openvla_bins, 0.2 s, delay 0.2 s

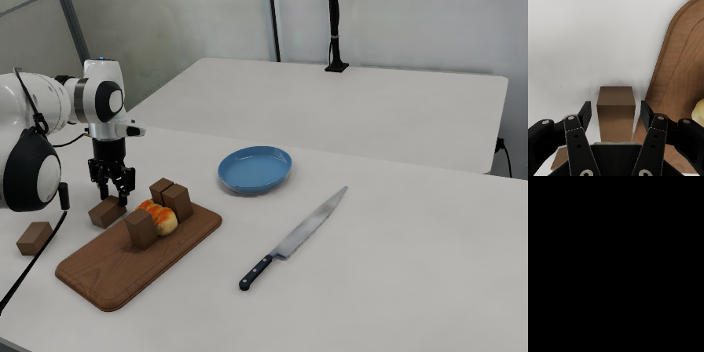R -376 60 1248, -3 93 36, 84 22 -50, 64. Camera 738, -12 -82 -56

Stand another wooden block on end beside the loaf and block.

128 128 128 128 128 128 188
